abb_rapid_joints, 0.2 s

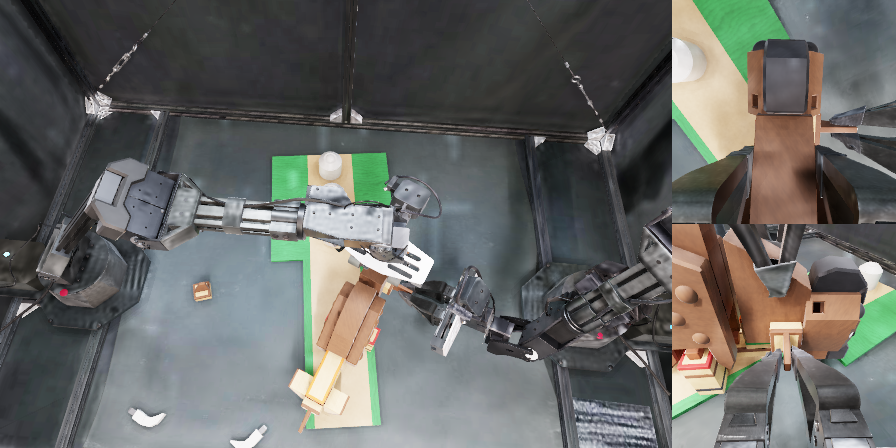R joints 33 4 68 -117 66 164, -4 -132 91, 41 87 -26, 90 -43 -1, 5. L joints -2 39 -42 10 89 -68, 14 -78 146, 15 -8 -99, -41 -91 0, 39. Camera -260 -17 867, 44 2 -90, 8 -100 1
T_ROB_R: MoveAbsJ [33.3,4.1,68.0,-117.4,65.8,164.4], vmax, fine, tool0;
T_ROB_R: g_MoveTo 5.3;
T_ROB_L: MoveAbsJ [-1.6,38.7,-41.8,9.7,88.9,-68.3], vmax, fine, tool0;
T_ROB_L: g_MoveTo 39.3;

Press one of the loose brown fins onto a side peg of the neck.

T_ROB_R: MoveAbsJ [30.9,3.9,67.1,-118.3,65.7,163.9], vmax, fine, tool0;
T_ROB_R: g_MoveTo 0.0;
T_ROB_L: MoveAbsJ [-3.1,39.0,-42.6,7.7,87.8,-68.5], vmax, fine, tool0;
T_ROB_L: g_MoveTo 0.1;
